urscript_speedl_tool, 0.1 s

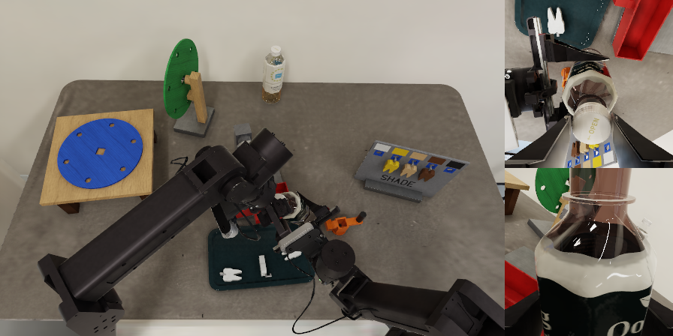R 95 708 314, -42 10 90, 78 -47 41, 58. L 56 612 275, 39 90 21, -42 -3 91, 32. Camera 873, 1 87 50, 100 -1 0

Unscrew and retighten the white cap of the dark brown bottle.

speedl(in_tool([0.000, 0.000, 0.000, 0.00, 0.00, 0.00]), a=5) # right
rq_move(129) # right
speedl(in_tool([0.000, 0.000, 0.000, 0.00, 0.00, 0.00]), a=5) # left
rq_move(201) # left
